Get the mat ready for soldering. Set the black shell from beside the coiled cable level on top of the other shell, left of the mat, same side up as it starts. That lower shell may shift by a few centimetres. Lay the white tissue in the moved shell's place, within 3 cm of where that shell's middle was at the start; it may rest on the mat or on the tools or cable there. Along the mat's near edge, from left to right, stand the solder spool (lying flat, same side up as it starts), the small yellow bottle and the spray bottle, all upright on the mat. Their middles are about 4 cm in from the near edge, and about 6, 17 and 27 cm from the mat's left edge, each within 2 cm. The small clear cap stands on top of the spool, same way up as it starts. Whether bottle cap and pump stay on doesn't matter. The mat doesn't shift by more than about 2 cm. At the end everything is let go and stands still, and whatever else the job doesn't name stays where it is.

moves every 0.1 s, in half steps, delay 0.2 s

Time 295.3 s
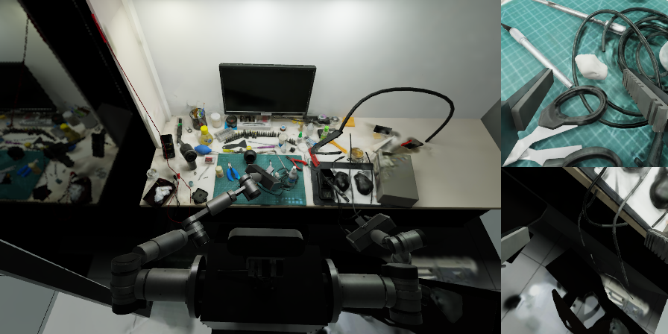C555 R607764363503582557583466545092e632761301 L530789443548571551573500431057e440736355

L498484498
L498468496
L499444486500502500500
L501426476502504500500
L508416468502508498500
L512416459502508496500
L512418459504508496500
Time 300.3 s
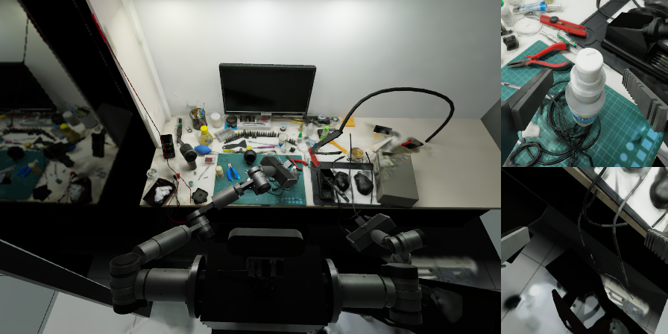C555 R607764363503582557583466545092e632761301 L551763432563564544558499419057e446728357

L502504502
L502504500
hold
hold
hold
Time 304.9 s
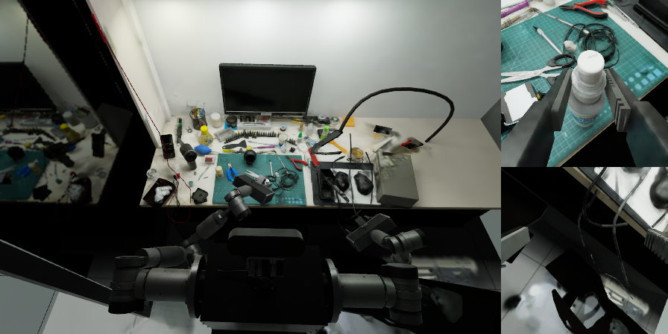C555 R607764363503582557583466545092e632761301 L518761414547567557578498437025e437753339

L502502502
L504504504
L504504506
L502504506
L502502504498500500490e514502491
L502502504e515502489
L502502502
L500504500
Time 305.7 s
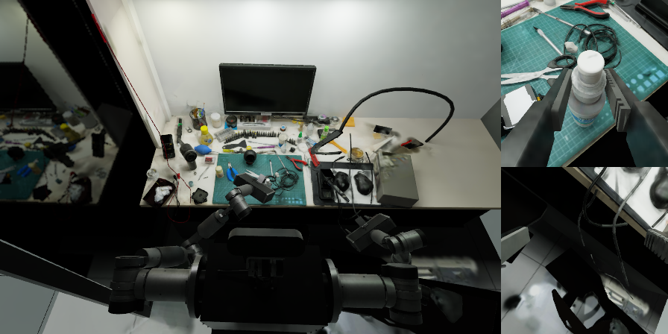C555 R607764363503582557583466545092e632761301 L519761415547568557578498437025e438753339

L500504500
L500506500
L500506502
L500506502
L500504500e509504488
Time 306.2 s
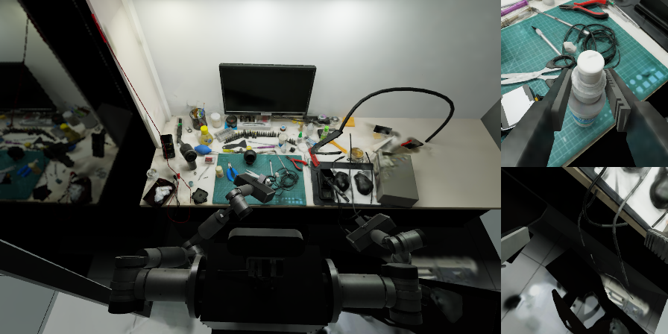C555 R607764363503582557583466545092e632761301 L519762415548567556578497437025e439753338

L500504500e509504488
L502506500
L500504500
L500504500
hold
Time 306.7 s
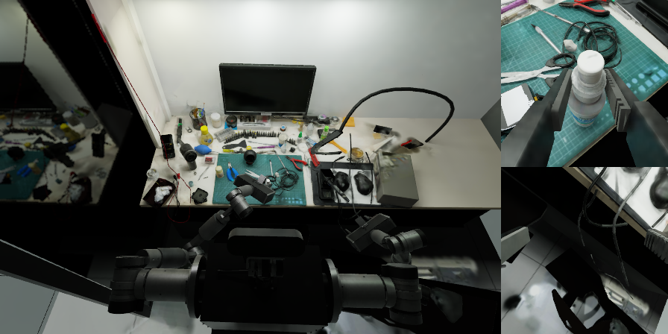C555 R607764363503582557583466545092e632761301 L519764416547568556578498437025e440754336

hold
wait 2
L500500500500500500540
L500500500500500500540
L500500500500500500534
L500500500500500500521
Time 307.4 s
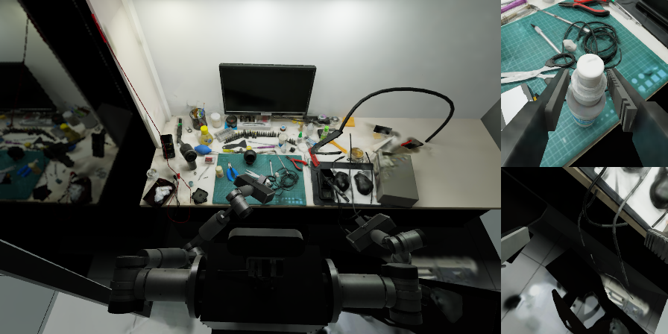C555 R607764363503582557583466545092e632761301 L519764416547568556578498437037e440754336

L500500500500500500508
hold
hold
hold
L498484500
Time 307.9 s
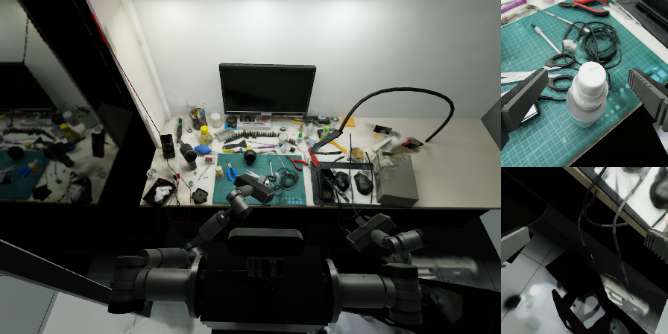C555 R607764363503582557583466545092e632761301 L519764416547568556578498437065e440754336

L498468498
L494444500
L488424501
L465424514498494500500
L445432527498488502500
L438442533498488502500
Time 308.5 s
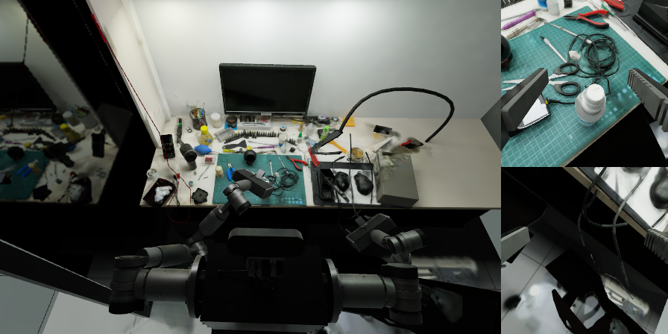C555 R607764363503582557583466545092e632761301 L516752416547568557579497438065e443749341

L438448533498488502500
L453462524498492502500
L469474516498494500500
L484488509
L496496502
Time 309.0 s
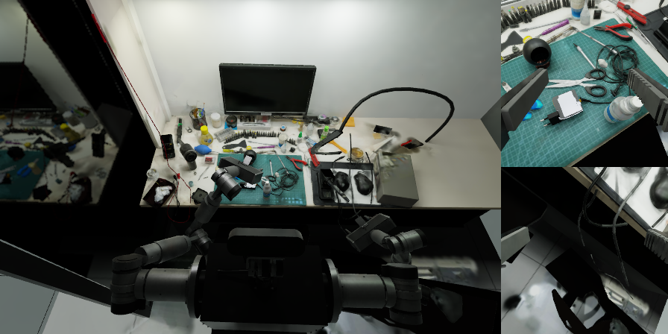C555 R607764363503582557583466545092e632761301 L502739423540570559584498446065e444742349

hold
hold
L485514515498498500500e494506498
L444552551496488500500e479522489
L390600584494476502500e463540478
L344638592490470504500e452550468
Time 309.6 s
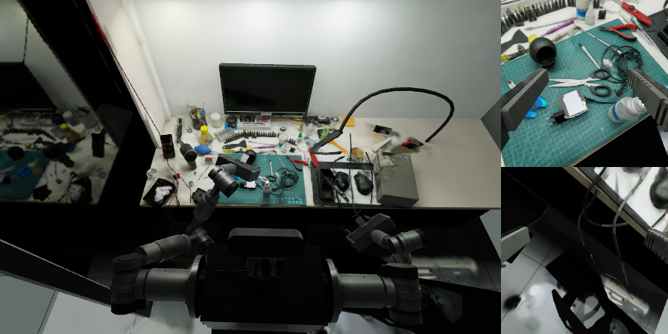C555 R607764363503582557583466545092e632761301 L498740427539570560586496448065e442742349

L324650579490470506500e452548464
L336634554492474508500e458540468
L389590525494482508500e473524477
L456536508498492504500e490510491
L494506500
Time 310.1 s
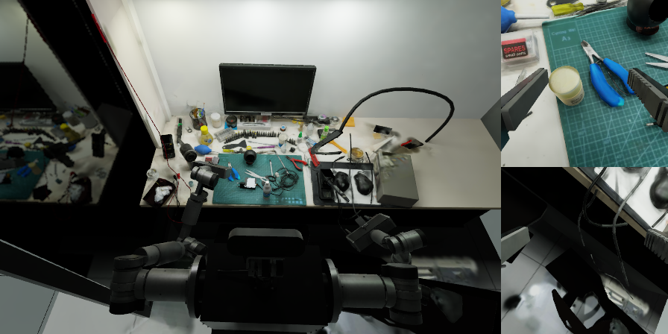C555 R607764363503582557583466545092e632761301 L459773446520576562596499471065e432752342

hold
hold
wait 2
L500506504
L502514506
L502514506
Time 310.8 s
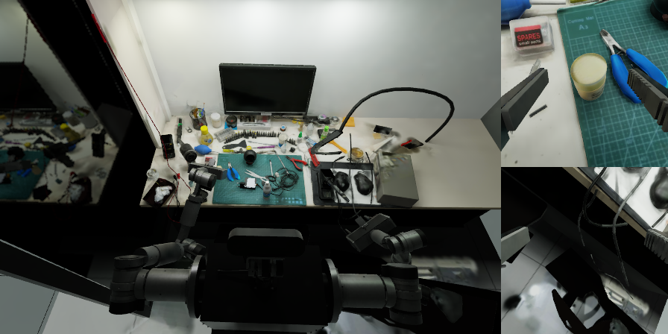C555 R607764363503582557583466545092e632761301 L456775447517576562596500473065e431754341

L502512506
L502512504
L502510504
L502508504
L502508504
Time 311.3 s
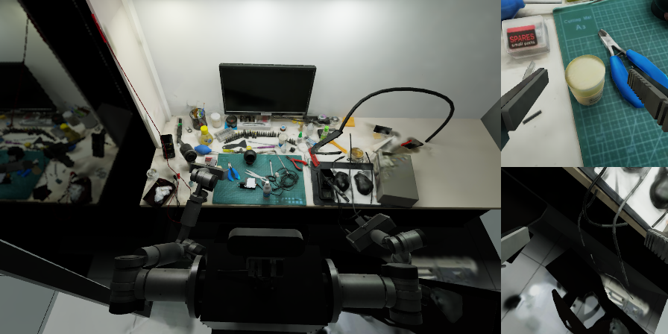C555 R607764363503582557583466545092e632761301 L457778448518576562596501472065e431754340

L500506502
L500506502
L502508502
L500506502
L500506502
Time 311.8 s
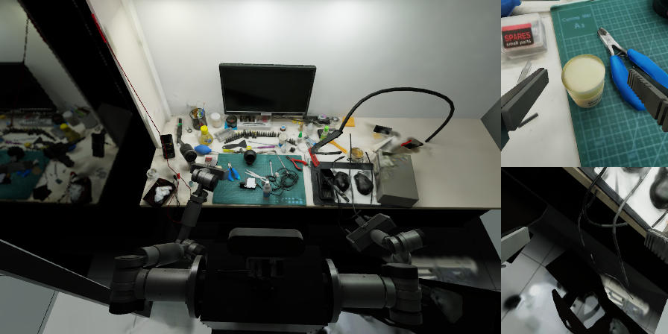C555 R607764363503582557583466545092e632761301 L458780449518576562596500472065e431754340

L500504502
L500504502
L500504502
L502504502
L502504502
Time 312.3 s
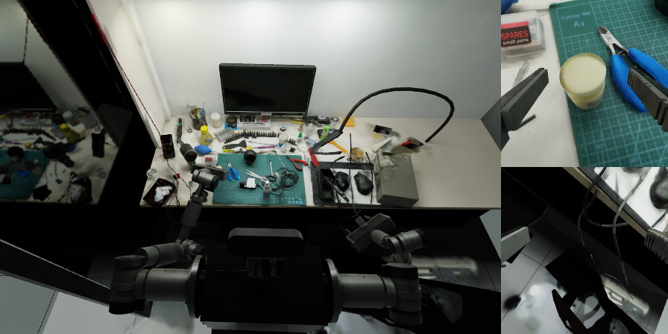C555 R607764363503582557583466545092e632761301 L458781449518576562596500472065e430754340

L500506502
L500504502
L500504502
L500504502
L500504502
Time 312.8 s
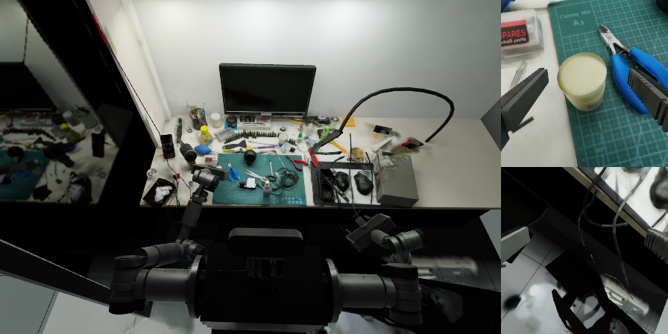C555 R607764363503582557583466545092e632761301 L458782450518576562596500472065e430754340

hold
hold
hold
hold
L500500500498500500460
L500502500498500500460
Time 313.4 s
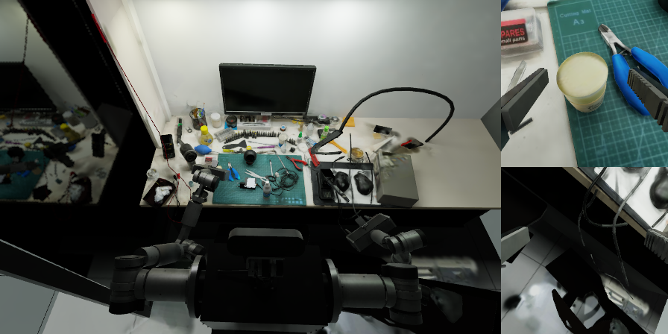C555 R607764363503582557583466545092e632761301 L458783450518576562596500472065e430754340

L500500500500500500460
L500500500500500500460
L502500500500500500466
L500500500500500500467
L500500500500500500467
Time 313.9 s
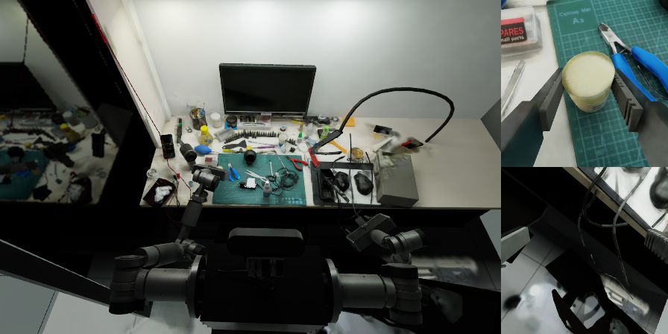C555 R607764363503582557583466545092e632761301 L458783450518577562596500472035e430754340

L502480498
L502462496
L515442475500506500490
L528430451500510500490
L539432432500514498490
L544438424500516498490
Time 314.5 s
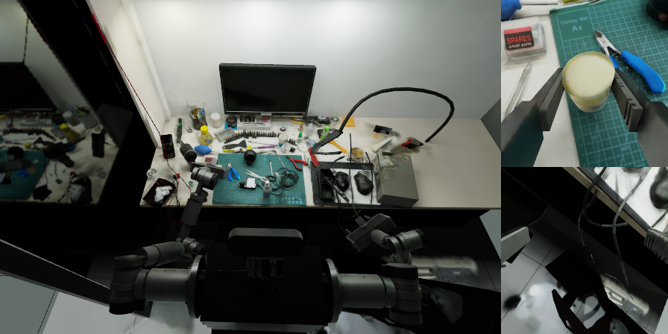C555 R607764363503582557583466545092e632761301 L460772444520577561595500469035e433753341

L542442422500514500490
L542444424500514500490
L531458442500510500490
L522472461500506500490
L511486481
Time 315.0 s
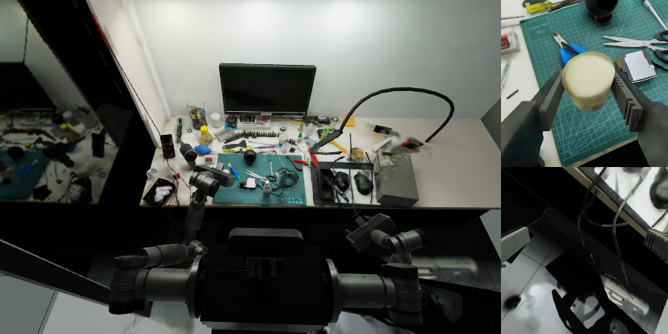C555 R607764363503582557583466545092e632761301 L470759427527577558591499458035e438752339

L504496496
hold
hold
L510510502502504500490e492506496
L538538498504510502490e473522485
L569574487504516502490e455536474
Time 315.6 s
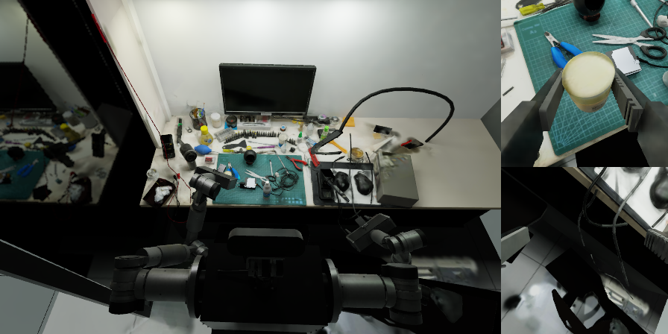C555 R607764363503582557583466545092e632761301 L473756423529577557590500456035e439752338

L587602468500522502490e446542465
L582606452496522500490e450536464
L554576459496514498490e465524474
L521534481e483510487
L504506498
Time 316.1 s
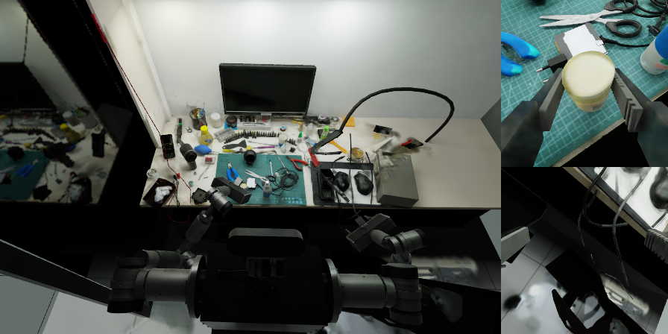C555 R607764363503582557583466545092e632761301 L491777416537577552582500442035e430760332

hold
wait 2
L500502502
L502506504
L504506504
L504506504
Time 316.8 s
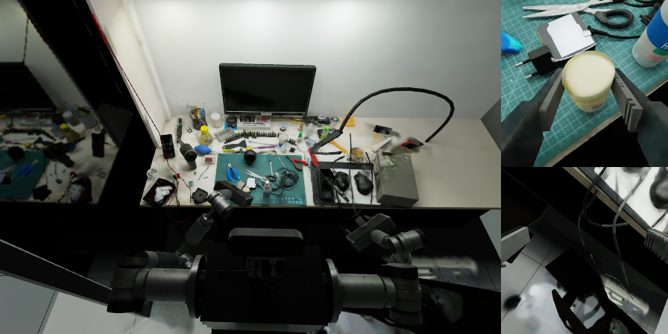C555 R607764363503582557583466545092e632761301 L493779415538577552581499441035e428761331

L502506504502500500490
L502504504
hold
L500504500
L500506500
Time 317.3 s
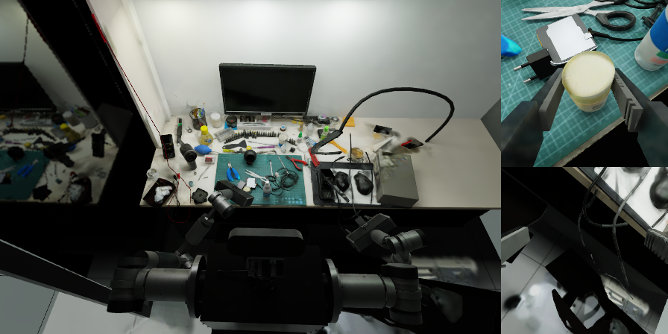C555 R607764363503582557583466545092e632761301 L494780416538576552581500441035e428761331

L500506500
L500506500
L500506502
L500506502
L500504500
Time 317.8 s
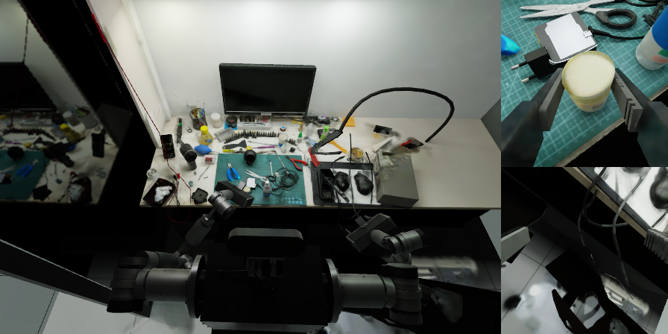C555 R607764363503582557583466545092e632761301 L494781416538576552581500441035e428761330

L500504500
L500506500
L500506500
hold
hold
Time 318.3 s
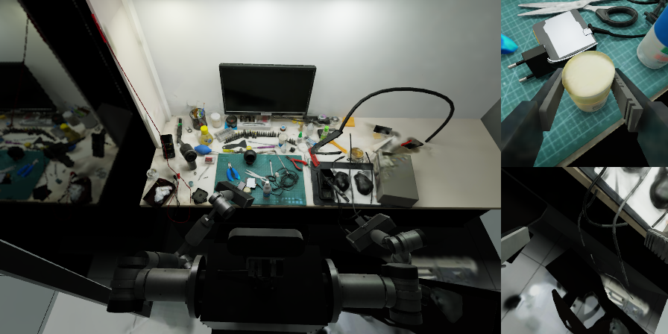C555 R607764363503582557583466545092e632761301 L494783416538576552581500441035e428762330

hold
hold
L500500500500500502540
L500500502500500502540
L502500502500500500540
L500500500500500500532
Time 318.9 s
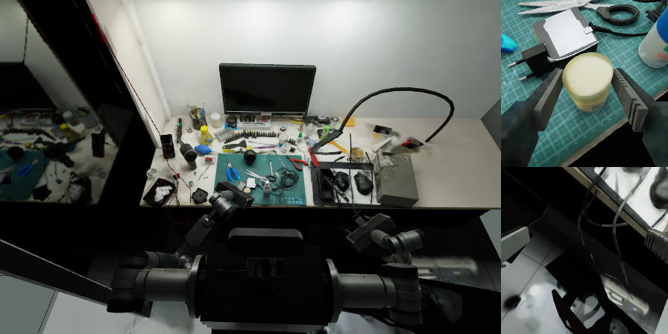C555 R607764363503582557583466545092e632761301 L494783416538576552581500441046e427762330

L500500500500500500519
L500500500500500500506
hold
hold
hold
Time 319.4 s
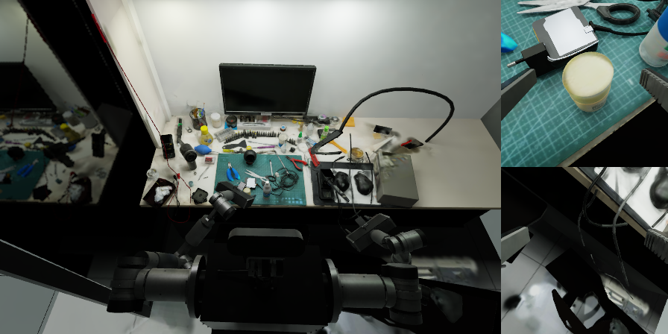C555 R607764363503582557583466545092e632761301 L494783416538576552581501441085e428762330

L498486496
L494474492
L481454485
L469440478500498500500
L455438472498494500500
L444438471498494500500
L445442473498494500500
